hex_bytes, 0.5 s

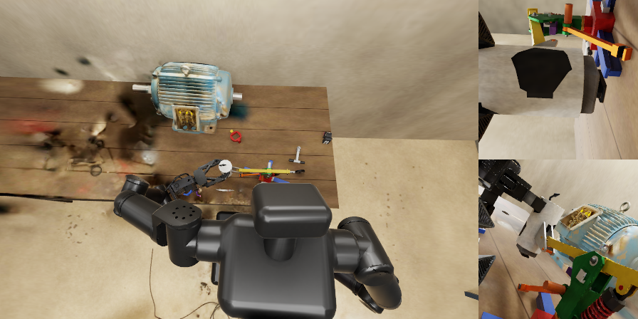R 137 1068 91, -75 9 66, 40 85 35, 27. L -66 1009 261, 89 9 44, -44 3 90, 65. Camera 1179, 0 96 29, 100 0 0

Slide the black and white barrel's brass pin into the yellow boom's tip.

800800800800800800B9F7F77E483D800800800C61
